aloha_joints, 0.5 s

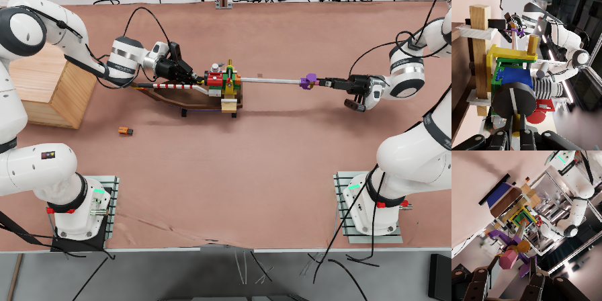R joints -13 28 -5 -141 78 82 55, 395 -362 160, 7 100 5, -69 1 72, 41. L joints 13 50 -34 -111 -66 101 51, 403 97 170, -46 -88 8, 16 1 99, 13. Camera -225 8 1027, 37 -1 -93, -2 -100 0
[0.231, 0.876, -0.589, -1.935, -1.150, 1.755, 0.887, 0.14, -0.221, 0.494, -0.091, -2.457, 1.369, 1.438, 0.968, 0.46]

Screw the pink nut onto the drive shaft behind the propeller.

[0.231, 0.880, -0.592, -1.935, -1.146, 1.745, 0.886, 0.00, -0.263, 0.553, -0.043, -2.399, 1.332, 1.435, 0.009, 0.47]
